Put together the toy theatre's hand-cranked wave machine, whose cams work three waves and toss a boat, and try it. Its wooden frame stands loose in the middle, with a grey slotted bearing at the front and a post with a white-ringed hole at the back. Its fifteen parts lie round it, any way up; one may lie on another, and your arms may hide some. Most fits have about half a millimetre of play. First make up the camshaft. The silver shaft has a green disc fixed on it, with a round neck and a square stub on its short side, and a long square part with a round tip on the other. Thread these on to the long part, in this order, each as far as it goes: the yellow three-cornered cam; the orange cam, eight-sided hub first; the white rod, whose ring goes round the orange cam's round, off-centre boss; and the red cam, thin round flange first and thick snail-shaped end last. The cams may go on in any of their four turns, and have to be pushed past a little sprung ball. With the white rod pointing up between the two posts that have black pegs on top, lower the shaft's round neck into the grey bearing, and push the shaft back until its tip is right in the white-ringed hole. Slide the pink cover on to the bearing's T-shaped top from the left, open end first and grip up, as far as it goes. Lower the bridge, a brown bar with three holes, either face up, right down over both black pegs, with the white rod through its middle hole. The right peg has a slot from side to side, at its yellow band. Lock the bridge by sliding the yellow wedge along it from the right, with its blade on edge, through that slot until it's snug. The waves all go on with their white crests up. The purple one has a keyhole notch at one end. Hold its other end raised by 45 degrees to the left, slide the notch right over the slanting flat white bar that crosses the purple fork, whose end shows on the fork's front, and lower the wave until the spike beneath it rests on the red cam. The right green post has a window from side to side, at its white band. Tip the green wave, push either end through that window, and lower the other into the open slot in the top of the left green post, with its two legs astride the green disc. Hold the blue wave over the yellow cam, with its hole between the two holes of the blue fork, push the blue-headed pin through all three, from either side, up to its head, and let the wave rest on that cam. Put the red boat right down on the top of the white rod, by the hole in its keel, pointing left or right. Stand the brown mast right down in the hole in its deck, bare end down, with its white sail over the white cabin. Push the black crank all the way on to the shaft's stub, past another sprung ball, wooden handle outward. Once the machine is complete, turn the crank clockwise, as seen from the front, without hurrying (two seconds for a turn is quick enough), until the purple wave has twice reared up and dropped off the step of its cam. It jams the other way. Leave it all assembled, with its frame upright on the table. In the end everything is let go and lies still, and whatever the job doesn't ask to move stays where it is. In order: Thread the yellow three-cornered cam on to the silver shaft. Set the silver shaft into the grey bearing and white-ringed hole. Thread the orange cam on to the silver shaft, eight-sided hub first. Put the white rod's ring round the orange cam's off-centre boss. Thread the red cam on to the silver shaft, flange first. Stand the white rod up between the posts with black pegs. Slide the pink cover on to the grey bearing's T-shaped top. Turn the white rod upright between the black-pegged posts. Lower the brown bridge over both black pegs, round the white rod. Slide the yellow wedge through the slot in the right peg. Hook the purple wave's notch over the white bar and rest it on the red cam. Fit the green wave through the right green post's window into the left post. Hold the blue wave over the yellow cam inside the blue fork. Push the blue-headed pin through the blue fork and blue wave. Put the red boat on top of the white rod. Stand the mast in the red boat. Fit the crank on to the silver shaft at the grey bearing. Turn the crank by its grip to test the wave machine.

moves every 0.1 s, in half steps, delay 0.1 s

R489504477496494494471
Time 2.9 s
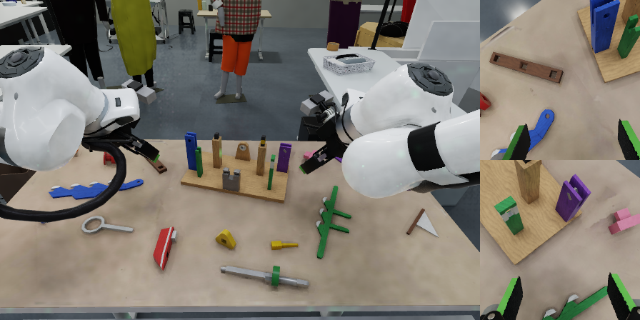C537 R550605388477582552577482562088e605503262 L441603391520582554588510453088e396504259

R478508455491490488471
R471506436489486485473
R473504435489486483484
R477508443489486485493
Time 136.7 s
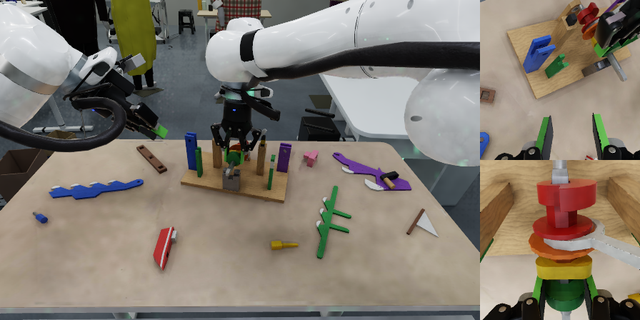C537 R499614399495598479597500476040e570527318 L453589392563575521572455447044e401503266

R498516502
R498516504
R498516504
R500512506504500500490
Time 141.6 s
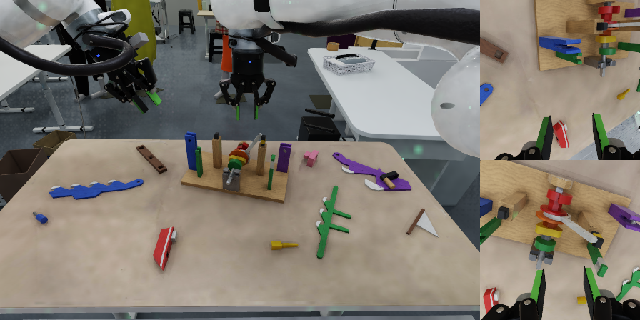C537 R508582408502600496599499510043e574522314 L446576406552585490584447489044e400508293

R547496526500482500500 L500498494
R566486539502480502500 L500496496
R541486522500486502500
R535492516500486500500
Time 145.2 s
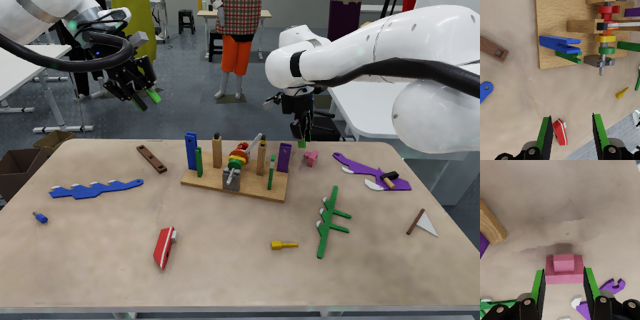C537 R557623434521597487553500585043e581537333 L446575405552585490584447489044e400508294

R500510500
hold
hold
hold
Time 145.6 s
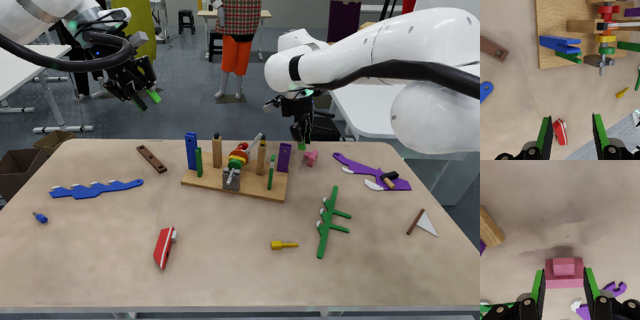C537 R557624434521597487553500585043e581537333 L446575405552585490584447489044e400508294

hold
R504516496498498500500
R506530492
R508534494
R506526498
R504518498
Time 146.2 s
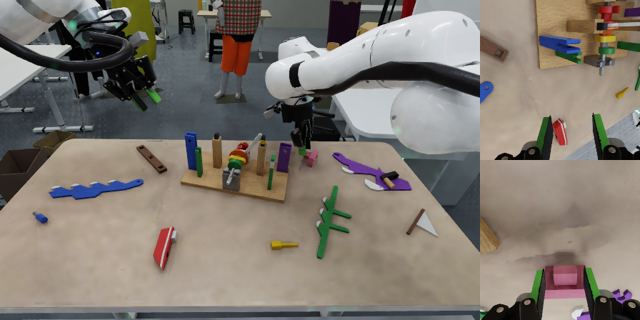C537 R559630433522597486552501585043e581537333 L446575405552585490584447489044e400508294

R502518496
R504516496
R504514498
R504510498
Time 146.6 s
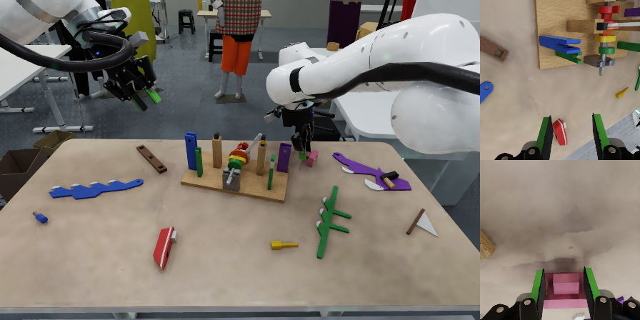C537 R559633433522597486552501585043e581537333 L446575405552585490584447489044e400508294

R502512498
R502512498
R502508500
hold
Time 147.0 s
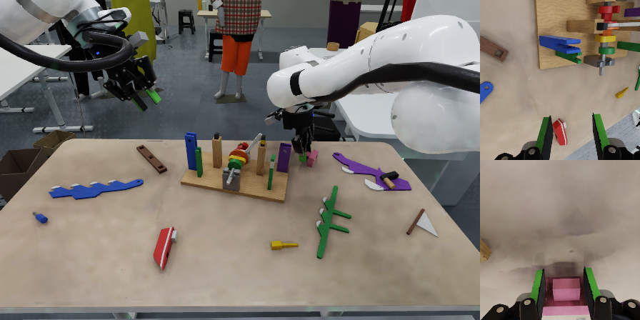C537 R560635432522597486552501585043e581537333 L446575405552585490584447489044e400508294

R500500500500498500460
R500500500500498500460
R500500500500500500460
R500500500500500500469
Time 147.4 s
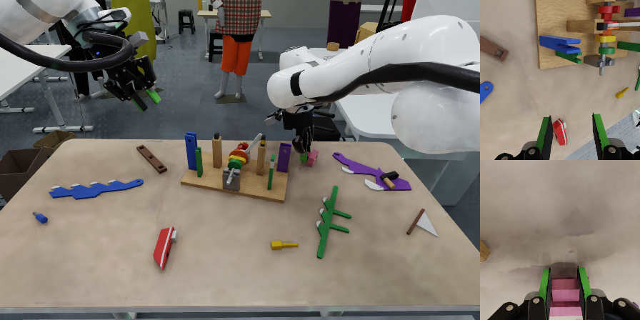C537 R560635433522597486552501586029e581537333 L446575405552585490584447489044e400508294

R500500500500500500474
R500500500500500500474
R500500500500500500474
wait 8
R500472500
R500442500
R500408498512508497490
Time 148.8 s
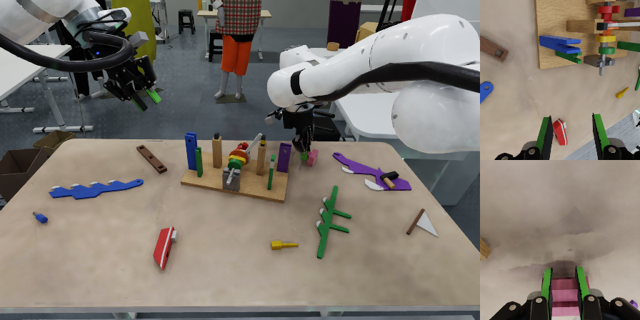C537 R560632433522597487552500586027e581536332 L446575405552585490584447489044e400508294

R500400498526516495490
R500406496532520494490
R502410494532520496490
R502410500532520496490
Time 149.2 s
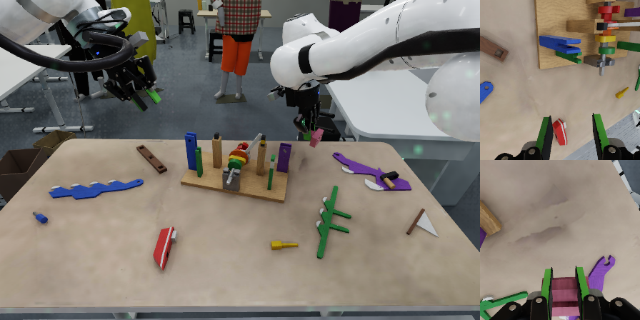C537 R559611433524597502561484577027e583525322 L446575405552585490584447489044e400508294

R498410498532520498490
R479416487532520500490
R465422480532520500490
R451444473530518502490
